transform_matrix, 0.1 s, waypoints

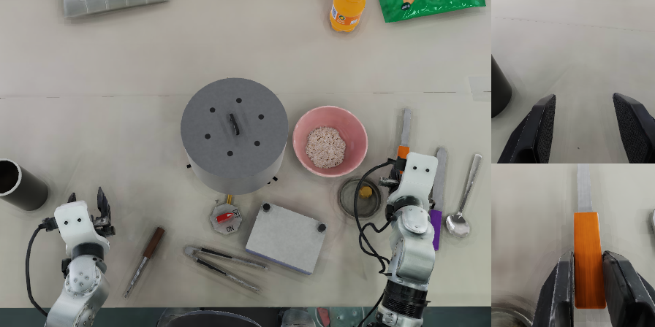R 381 -271 27, 81 -9 -58, -9 -100 2, 20. L 270 274 58, 88 28 -37, 31 -95 1, 40. Camera 93 -16 923, 29 3 -96, 10 -99 0
right matrix: 0.583 -0.089 0.807 0.381 -0.035 -0.996 -0.085 -0.271 0.812 0.021 -0.584 0.027; gripper: 0.020
left matrix: 0.353 0.307 0.884 0.270 0.121 -0.952 0.282 0.274 0.928 0.007 -0.373 0.058; gripper: 0.040

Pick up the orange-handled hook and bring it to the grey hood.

right matrix: 0.572 0.208 0.794 0.330 0.108 -0.978 0.179 -0.256 0.813 -0.016 -0.582 0.077; gripper: 0.000
left matrix: 0.355 0.306 0.883 0.270 0.118 -0.952 0.282 0.273 0.927 0.004 -0.374 0.058
